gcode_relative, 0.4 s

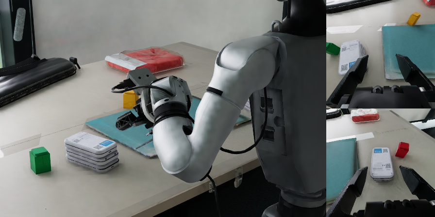R 261 -231 51, 84 -22 -50, -26 -97 -1, 73. L 280 166 74, 83 1 -56, 1 -100 0, 63. Camera -626 849 550, 71 -60 -37, -65 -76 0

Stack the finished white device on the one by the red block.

T1 G91 G1 X-21.2 Y-17.5 Z18.4 A-0.1 B-0.1 C-0.1 S73.3
T2 G91 G1 X0.0 Y0.0 Z0.0 A0.0 B0.0 C0.0 S63.3
